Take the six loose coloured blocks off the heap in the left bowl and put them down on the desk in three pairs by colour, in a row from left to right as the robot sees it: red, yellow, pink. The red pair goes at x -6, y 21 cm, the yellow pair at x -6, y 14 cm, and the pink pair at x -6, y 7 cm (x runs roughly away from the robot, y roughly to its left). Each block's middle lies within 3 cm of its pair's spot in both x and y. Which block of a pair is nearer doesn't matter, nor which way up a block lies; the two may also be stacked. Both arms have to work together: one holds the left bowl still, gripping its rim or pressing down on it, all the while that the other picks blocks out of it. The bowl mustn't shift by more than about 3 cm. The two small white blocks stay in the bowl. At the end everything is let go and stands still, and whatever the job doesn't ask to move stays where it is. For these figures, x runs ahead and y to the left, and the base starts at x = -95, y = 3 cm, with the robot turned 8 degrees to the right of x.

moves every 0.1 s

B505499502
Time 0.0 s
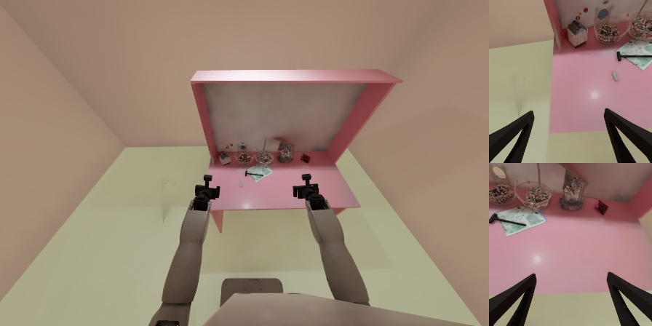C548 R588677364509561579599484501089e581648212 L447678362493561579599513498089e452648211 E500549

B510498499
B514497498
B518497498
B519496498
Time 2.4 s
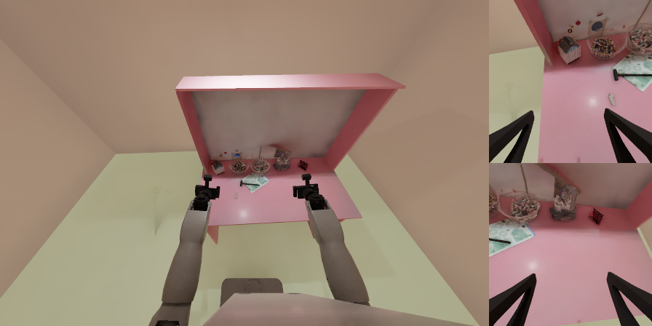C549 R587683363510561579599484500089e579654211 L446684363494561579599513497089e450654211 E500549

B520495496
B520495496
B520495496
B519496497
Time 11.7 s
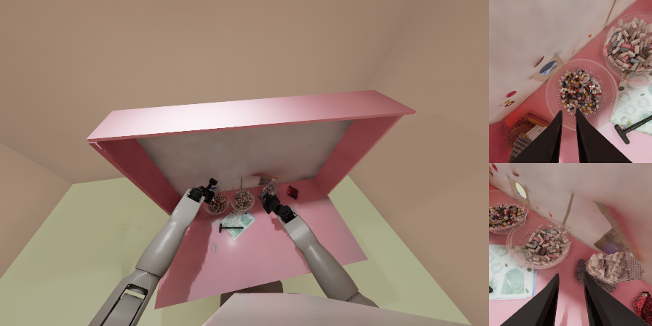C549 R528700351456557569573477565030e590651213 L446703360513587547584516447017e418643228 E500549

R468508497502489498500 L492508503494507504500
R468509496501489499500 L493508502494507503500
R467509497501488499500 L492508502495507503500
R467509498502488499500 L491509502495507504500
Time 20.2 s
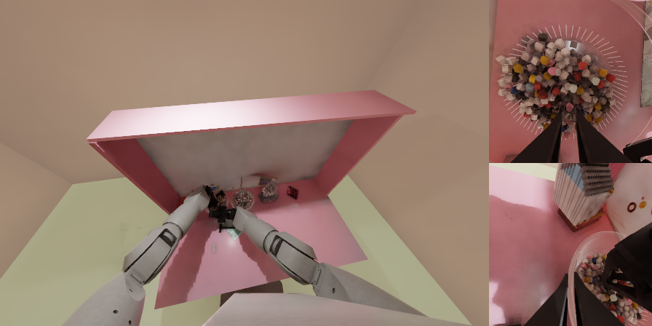C549 R445735340421557522503467594007e540637259 L445742358509600504550499413017e428634262 E500549

R502503498 L502500501
R502503498 L502499501
R503503499 L502499501
R503503498 L502499501
R502503499
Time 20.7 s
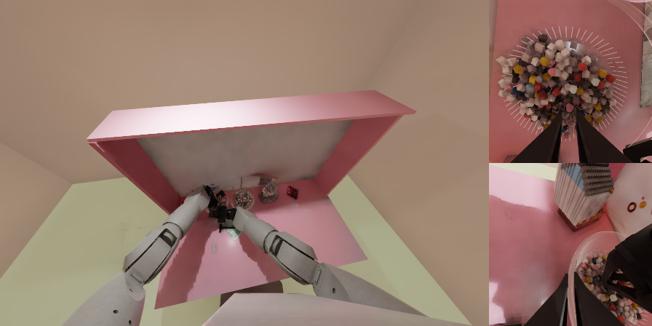C549 R445735340421557522503467594007e540637259 L445742358509600504550499413017e428634262 E500549

R502503499
R501502499
R502502499 L503501501
R502502499 L505502501
R501502499 L505504502
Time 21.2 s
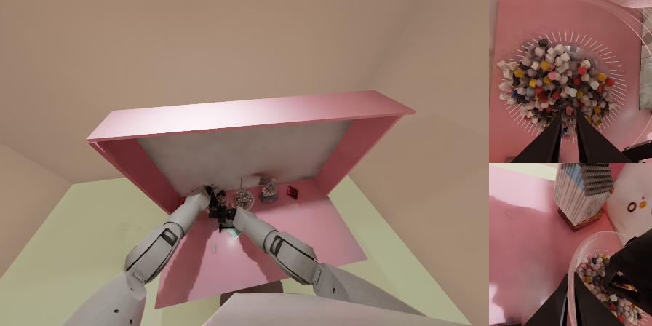C549 R445735340421557522503467594007e540637259 L447742359509599505550499413017e429634262 E500549

R501503499 L503507501
R502503499 L501507500
R501502499 L501505499
R501502499 L500502500500500500495
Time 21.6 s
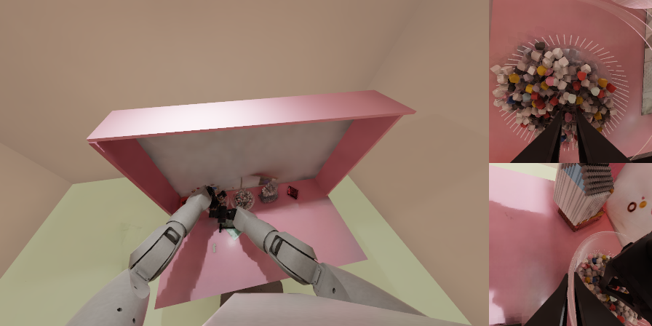C549 R445735340421557522503467594007e540637259 L447744359509599504550499413016e431634263 E500549

R501502499 L500501500501500500495
R501502499 L500501500501500500494
R501502499 L500501499500500500495
R501502499 L499501498499500500495
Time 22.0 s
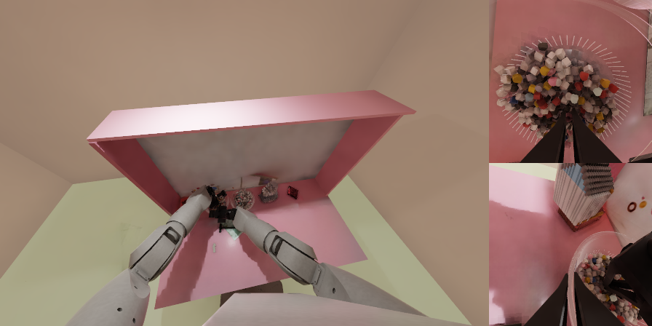C549 R445735340421557522503467594007e540637259 L447744359509599505550500413008e431634264 E500549

R501502499 L499500499500500500495
R502502499 L500500500500500500495
R502502499 L499501499500500500495
R502502499 L498490499500500500506
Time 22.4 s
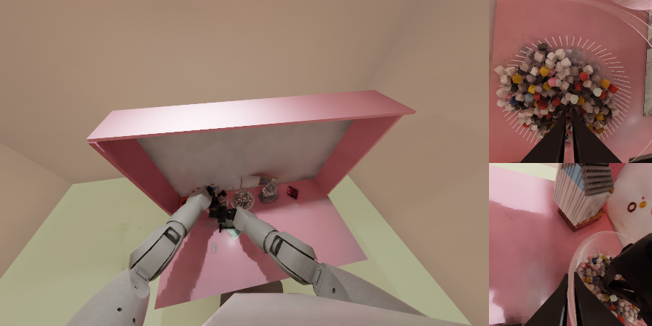C549 R445735340421557522503467594007e540637259 L448743359509599505550500413008e430634263 E500549

R501502499 L497479499
R501502499 L493460498
R501502499 L487447497
R501502499 L487464498
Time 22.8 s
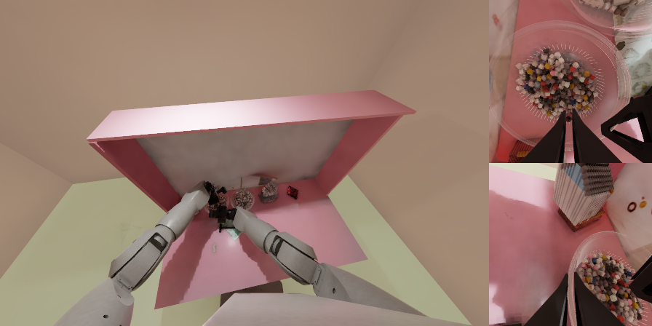C549 R445735340421557522503467594007e540637259 L448728358510599505549500413008e420633258 E500549

R501502499 L488488500
R501502499 L496502498
R501502499 L503503497
R501502499 L502502498
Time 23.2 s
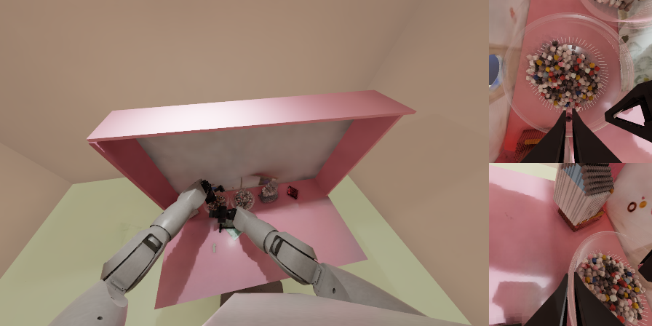C549 R445735340421557522503467594007e540637259 L445726359509599506550500413008e417632257 E500549

R501502499
R501502500
R501502499
R501502499
R502502499
R501502499
R501502499 L492494491502499497500
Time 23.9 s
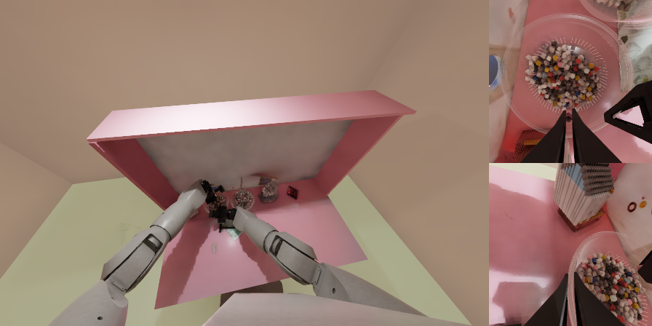C549 R445735340421557522503467594007e540637259 L446726358510599506550500413008e416632256 E500549

R501502499 L484487481504498494500
R502502499 L473486472504498494500
R502502500 L463489470503498496500
R502502500 L466488471503498495500
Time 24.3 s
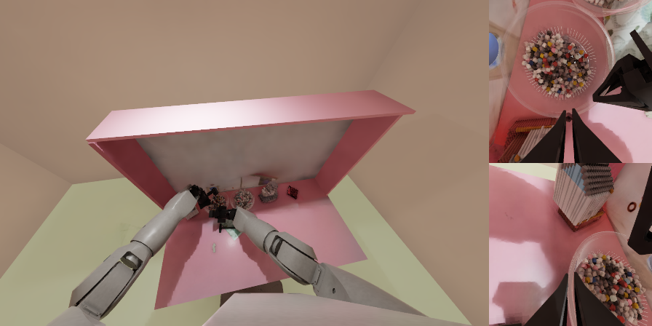C549 R445735339421557522503467594007e540637259 L439720349520597512552500415008e405632243 E500549

R502502500 L473486473504498494500
R502502500 L476486473505498494500
R502502500 L475488471504499494500
R502502500 L474490469503499494500
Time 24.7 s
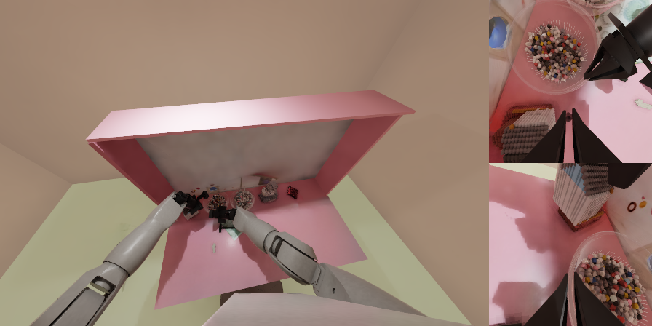C549 R445735339421557522503467594007e540637259 L431713340530594519554500416008e395629228 E500549

R502502500 L474490469503498494500
R502502500 L479499468503498495500
R502502500 L484509465503499496500
R502502500 L494522468
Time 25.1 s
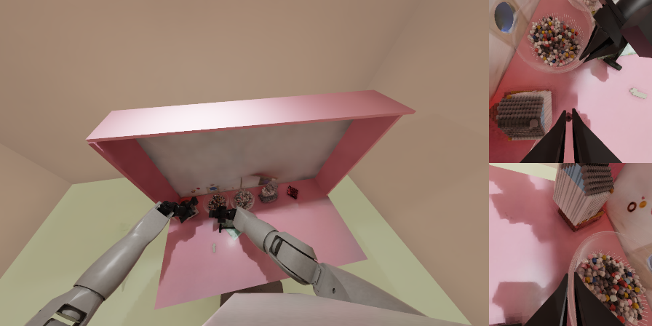C549 R445735339421557522503467594007e540637259 L422712330535590526557501418008e389626216 E500549

R502502500 L502531470
R502502500 L508532478
R502502500 L509530484
R502502500 L508532485
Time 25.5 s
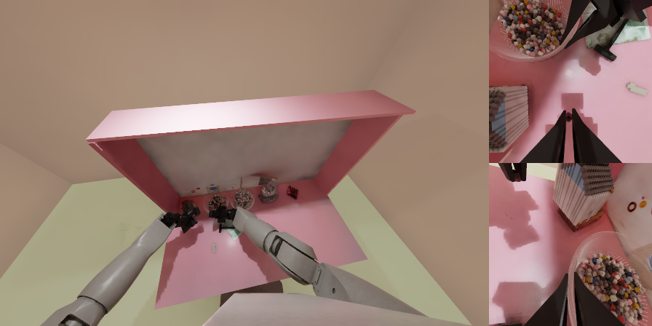C549 R445735339421557522503467594007e540637259 L425724322536590525556500417008e392628211 E500549

R502502500 L508532486
R502502500 L508534484
R502502500 L508531486
R502502500 L504520492
